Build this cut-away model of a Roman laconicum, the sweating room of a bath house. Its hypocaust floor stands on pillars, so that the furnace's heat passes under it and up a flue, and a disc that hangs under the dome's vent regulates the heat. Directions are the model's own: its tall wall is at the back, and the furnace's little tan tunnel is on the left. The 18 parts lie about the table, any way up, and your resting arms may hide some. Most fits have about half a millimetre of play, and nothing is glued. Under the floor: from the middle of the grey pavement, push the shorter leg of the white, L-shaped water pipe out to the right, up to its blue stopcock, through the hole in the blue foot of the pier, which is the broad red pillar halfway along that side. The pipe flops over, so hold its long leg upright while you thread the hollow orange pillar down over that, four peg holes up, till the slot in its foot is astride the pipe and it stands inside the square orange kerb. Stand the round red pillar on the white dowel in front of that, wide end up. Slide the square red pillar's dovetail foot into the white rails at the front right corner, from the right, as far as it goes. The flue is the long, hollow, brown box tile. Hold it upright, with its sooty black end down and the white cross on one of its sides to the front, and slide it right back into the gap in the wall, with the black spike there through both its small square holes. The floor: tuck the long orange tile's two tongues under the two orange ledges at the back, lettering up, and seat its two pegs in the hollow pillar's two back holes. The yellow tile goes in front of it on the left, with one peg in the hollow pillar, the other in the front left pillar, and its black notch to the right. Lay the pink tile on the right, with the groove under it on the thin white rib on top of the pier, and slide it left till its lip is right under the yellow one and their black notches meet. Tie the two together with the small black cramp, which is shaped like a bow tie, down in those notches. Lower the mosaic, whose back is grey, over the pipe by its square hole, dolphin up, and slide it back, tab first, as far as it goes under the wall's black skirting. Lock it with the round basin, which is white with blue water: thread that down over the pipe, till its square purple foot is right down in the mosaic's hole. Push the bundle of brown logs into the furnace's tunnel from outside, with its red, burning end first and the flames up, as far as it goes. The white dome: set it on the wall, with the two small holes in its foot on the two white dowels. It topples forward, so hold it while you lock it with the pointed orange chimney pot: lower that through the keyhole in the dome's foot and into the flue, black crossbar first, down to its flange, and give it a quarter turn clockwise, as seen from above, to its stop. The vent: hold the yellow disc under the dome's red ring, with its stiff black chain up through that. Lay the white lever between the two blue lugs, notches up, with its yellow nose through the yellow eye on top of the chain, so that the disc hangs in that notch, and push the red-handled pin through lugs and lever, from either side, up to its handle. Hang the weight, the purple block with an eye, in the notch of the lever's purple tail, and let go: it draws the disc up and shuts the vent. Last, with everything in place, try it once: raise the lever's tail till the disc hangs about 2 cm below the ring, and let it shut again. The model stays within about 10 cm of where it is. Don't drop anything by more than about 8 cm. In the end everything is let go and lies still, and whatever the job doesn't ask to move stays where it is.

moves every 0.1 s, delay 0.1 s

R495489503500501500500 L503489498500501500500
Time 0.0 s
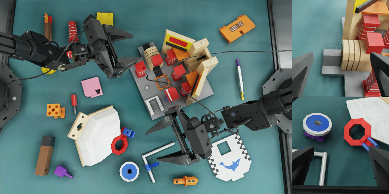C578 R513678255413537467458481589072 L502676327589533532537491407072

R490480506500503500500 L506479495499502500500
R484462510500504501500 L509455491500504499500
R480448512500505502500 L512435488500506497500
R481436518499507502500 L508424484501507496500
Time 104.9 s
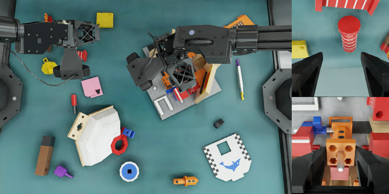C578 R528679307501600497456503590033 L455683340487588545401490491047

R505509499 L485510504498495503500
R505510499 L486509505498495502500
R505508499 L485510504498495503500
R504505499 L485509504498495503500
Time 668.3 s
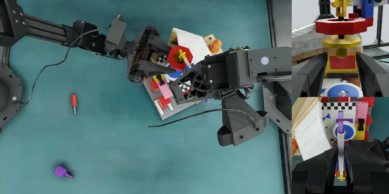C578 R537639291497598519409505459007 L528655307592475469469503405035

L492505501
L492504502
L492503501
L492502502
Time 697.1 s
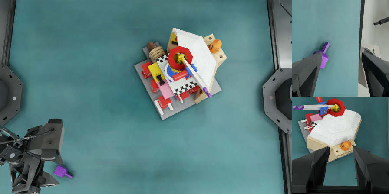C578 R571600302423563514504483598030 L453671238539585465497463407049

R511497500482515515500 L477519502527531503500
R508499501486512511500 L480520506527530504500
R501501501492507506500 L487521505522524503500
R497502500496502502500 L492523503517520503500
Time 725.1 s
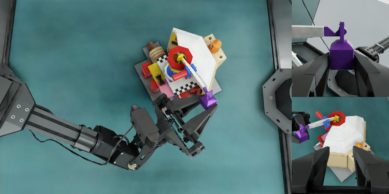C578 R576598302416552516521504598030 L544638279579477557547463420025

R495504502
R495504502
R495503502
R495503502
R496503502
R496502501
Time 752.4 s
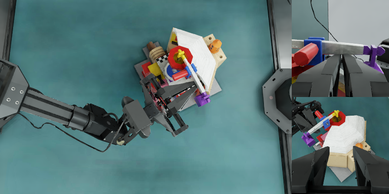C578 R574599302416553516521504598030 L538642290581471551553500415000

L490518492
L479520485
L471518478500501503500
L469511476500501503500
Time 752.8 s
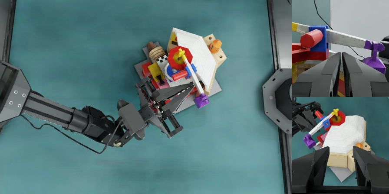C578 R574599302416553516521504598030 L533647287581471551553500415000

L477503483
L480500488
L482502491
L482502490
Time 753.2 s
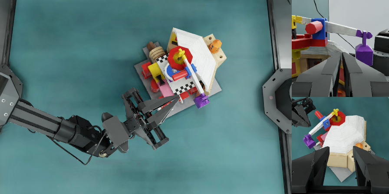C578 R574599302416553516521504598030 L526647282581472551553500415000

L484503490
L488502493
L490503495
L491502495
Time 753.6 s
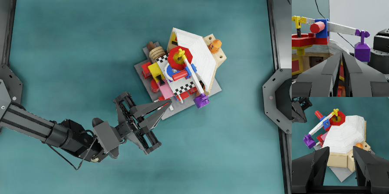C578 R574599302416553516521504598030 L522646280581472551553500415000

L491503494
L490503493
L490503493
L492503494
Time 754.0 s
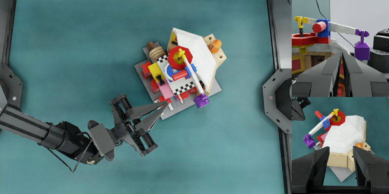C578 R574599302416553516521504598030 L520646278581472551553500415000

L494504497
L496504498
L497504498
L497504499
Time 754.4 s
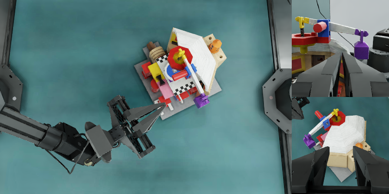C578 R574599302416553516521504598030 L519646278581471551553500415000

L497504498
L497504498
L497504498
L498504499
L499502499
L499502499
L499502499
L499502499
L499501498
hold
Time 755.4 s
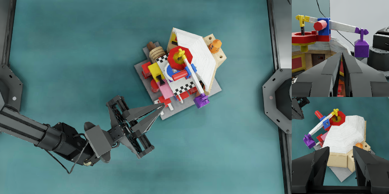C578 R574599302416553516521504598030 L518647278582472551553501415000

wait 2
L492498495500500500540
L485495491500500500540
L486494490500501500539
L488495491500501500519
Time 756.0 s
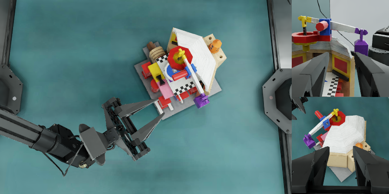C578 R574599302416553516521504598030 L515645275582472550552500415044

L489497495501499501506
L489497495
L491498494
L494498496
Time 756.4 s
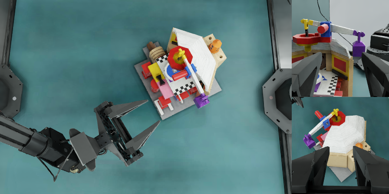C578 R574599302416553516521504598030 L511644273582472550552500415050

L494499497
L494499497
L493498496
L493499496
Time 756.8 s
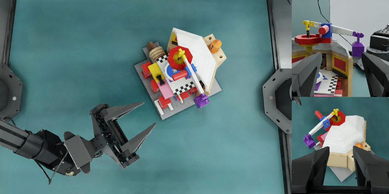C578 R574599302416553516521504598030 L509643272582472551553500415050

L496500497
L498501500
hold
hold
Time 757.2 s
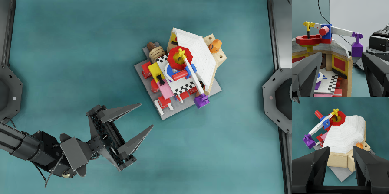C578 R574599302416553516521504598030 L508642271582472550552500415050

L500502500
hold
L500502500
hold
hold
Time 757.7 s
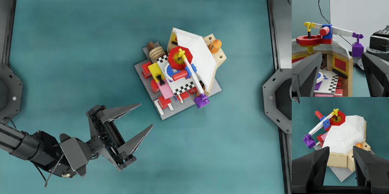C578 R574599302416553516521504598030 L508642271582472551553500415050

L500502500
L500502500
L500502500
hold
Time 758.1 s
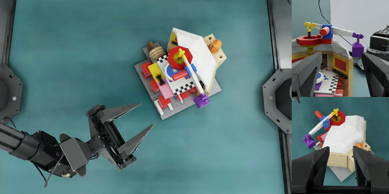C578 R574599302416553516521504598030 L508642271582472551553500415050

hold
L501502500
hold
hold
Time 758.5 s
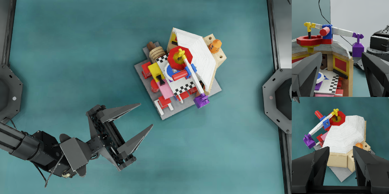C578 R574599302416553516521504598030 L508642271582472551553500415050

done
